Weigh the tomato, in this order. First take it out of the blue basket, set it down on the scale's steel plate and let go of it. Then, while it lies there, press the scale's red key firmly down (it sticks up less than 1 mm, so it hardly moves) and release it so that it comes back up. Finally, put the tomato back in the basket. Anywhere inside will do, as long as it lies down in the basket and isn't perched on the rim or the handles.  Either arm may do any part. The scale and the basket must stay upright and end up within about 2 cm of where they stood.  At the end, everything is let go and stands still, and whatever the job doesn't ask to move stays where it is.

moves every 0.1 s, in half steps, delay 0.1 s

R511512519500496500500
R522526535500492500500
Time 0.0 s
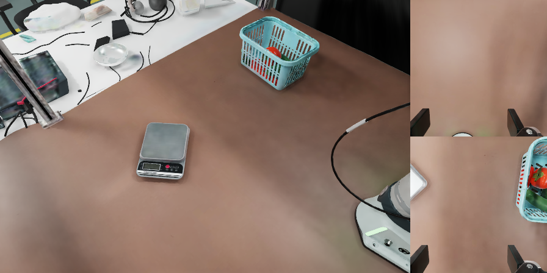C554 R537572413499600496572503569088e610519323 L339570222508600495561499580089e416518143

R533538556500482500500
R541548570502472500500
R544554576502464500500
R544556574502460500500
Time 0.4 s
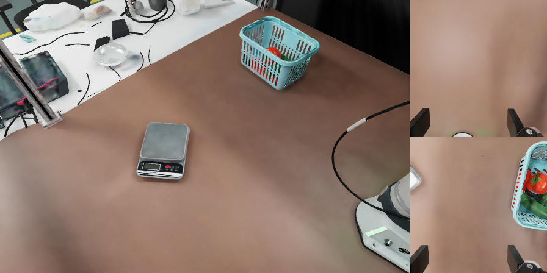C554 R540575418500600496568503573088e610519325 L339570222508600495561499580089e416518143

R545554572504458500500
R545552570504456502500
R547550570504456502500
R547550570504456500500
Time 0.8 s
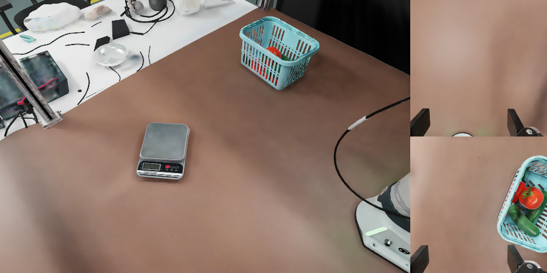C554 R547584430500600496550503587088e608521330 L339570222508600495561499580089e416518143

R545550570504456500500
R543552570504454500500
R543552570504454502500
R543552570502456502500
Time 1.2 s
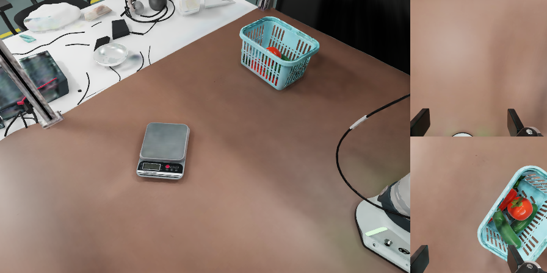C554 R553591440501600497530503595088e607522335 L339570222508600495561499580089e416518143

R543552570502456502500
R539554570502456502500
R533556570502456502500
R531556570502456504500
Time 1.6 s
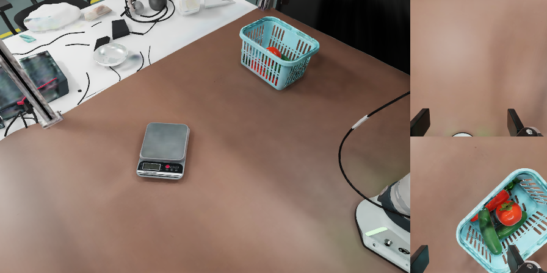C554 R560599449501600497508503600088e606525340 L339570222508600495561499580089e416518143

R527560567502456504500
R527562565502456504500
R523566561502456506500
R519568559502456506500
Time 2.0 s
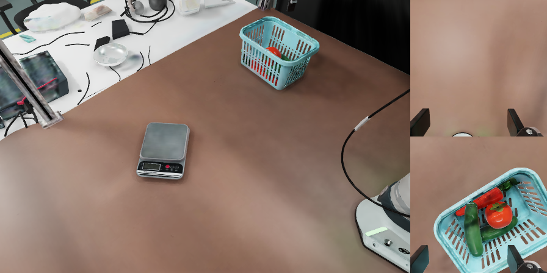C554 R565609458502600498486502599088e606528346 L339570222508600495561499580089e416518143

R517572553502456506500
R514574549502456506500
R510578543500458506500
R504576534500464508500
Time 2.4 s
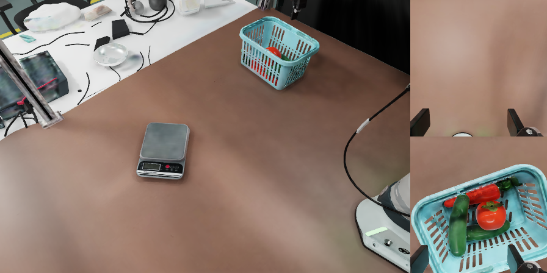C554 R569620464502600499465502594088e605532352 L339570222508600495561499580089e416518143

R499558526500472508500
R497548520502482506500
R495538514502488506500
R494534510502490506500
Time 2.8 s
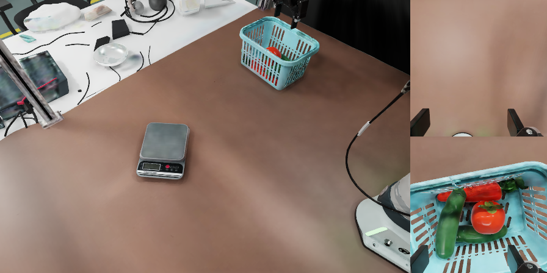C554 R571630468502600498454503589088e604535356 L339570222508600495561499580089e416518143

R494526506502492506500
R496524504502496506500
R498522502500498506500
R498522500500498506500
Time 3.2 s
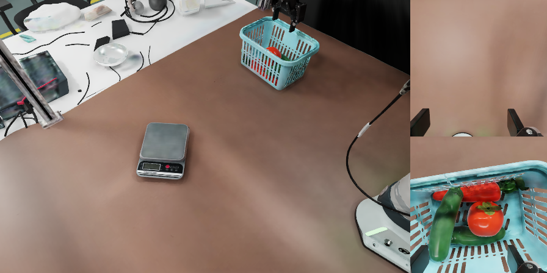C554 R570634469502600499451502587088e604536358 L339570222508600495561499580089e416518143

R498522500500498506500
R496522500502498506500
R496522498502498506500
R496520496500498506500
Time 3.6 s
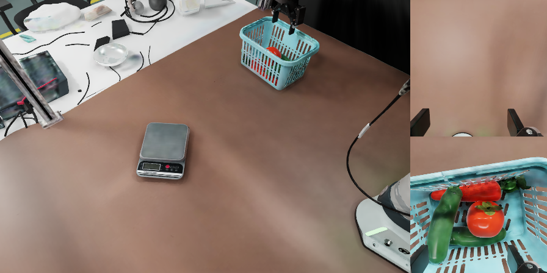C554 R571637470502600499451502587088e603537359 L339570222508600495561499580089e416518143

R496514496500498506500
R496508496500498506500
R496504498502498506500
R496504498502498506500
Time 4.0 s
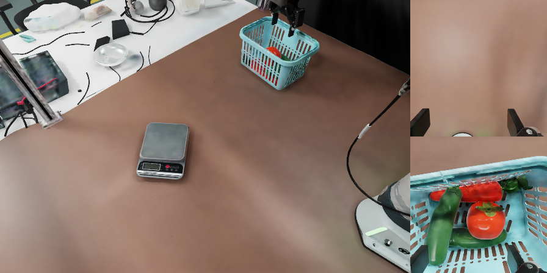C554 R571638470502600498451503587088e603538359 L339570222508600495561499580089e416518143

R496504496502498506500
R496504496500498506500
R496504494500498506500
R496502494500498506500
R496504496500498506500
R496504496500498506500
R496502496500498506500
R496502496500498506500
R496504496500498506500
R498504496500498506500
R498502496500498506500
R496502496500498506500
R496504494500498506500
R496504494500498506500
R496502494500498506500
R496502496500498506500
R496502496500498506500
R496502496500498506500
R496502496500498506500
R496502496500498506500
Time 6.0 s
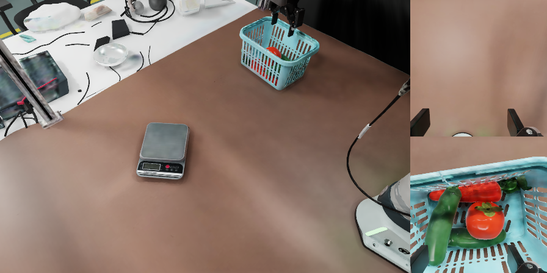C554 R570638470502600499451502587088e603538359 L339570222508600495561499580089e416518143

R498502496
R500502496
R500500494
R500500494
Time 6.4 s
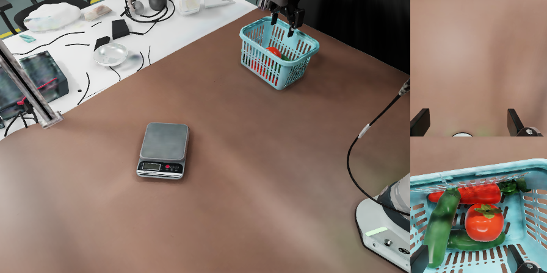C554 R570639470500600498450501587088e604538359 L339570222508600495561499580089e416518143

R498498494
R498498496
R500496496
R500496496
R500496496
R496518508
R491538520
R487564529
R486582537
R486592539
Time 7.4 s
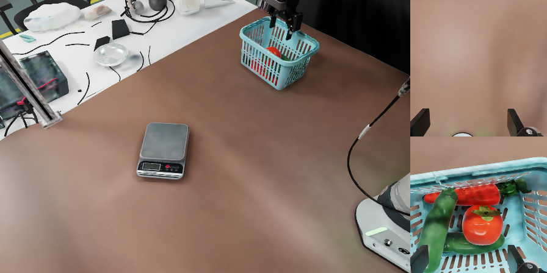C554 R569644471499600499450501587088e603540361 L339570222508600495561499580089e416518143

R486594541
R488594535
R489590527
R491562522
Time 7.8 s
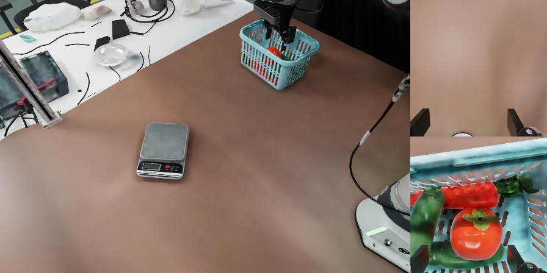C554 R568658474500600498450501587088e601546367 L339570222508600495561499580089e416518143

R491556518
R493548518
R493542516
R493542516
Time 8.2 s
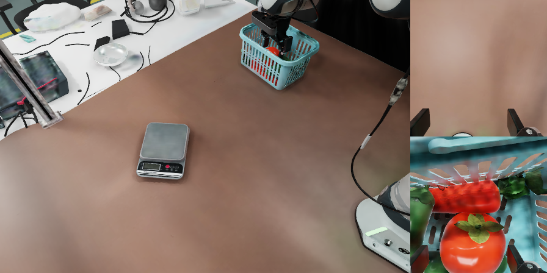C554 R568667474500600498450501587088e600550370 L339570222508600495561499580089e416518143

R493538516
R493532514
R493528514
R493526512
